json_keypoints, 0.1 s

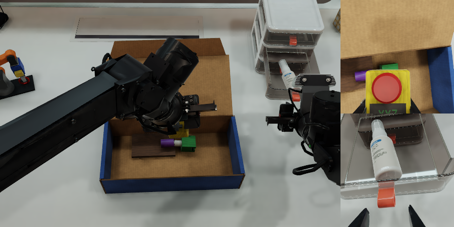R 469 -294 71, 85 -6 -52, -6 -100 1, 39. L 388 -23 137, 39 -26 -88, -8 -96 25, 38. Camera 11 -7 698, 58 0 -82, 0 -100 0
{"right": {"points": [367.1, -286.8, 133.4, 471.0, -264.7, 70.3, 467.3, -323.2, 70.9]}, "left": {"points": [341.9, 8.2, 242.9, 386.1, -50.9, 144.0, 390.6, 4.7, 129.5]}}

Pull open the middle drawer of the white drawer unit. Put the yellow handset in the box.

{"right": {"points": [369.0, -286.8, 139.2, 474.1, -264.1, 78.2, 470.4, -323.7, 78.8]}, "left": {"points": [343.0, -47.3, 221.1, 392.7, -101.0, 123.6, 392.4, -60.8, 110.5]}}
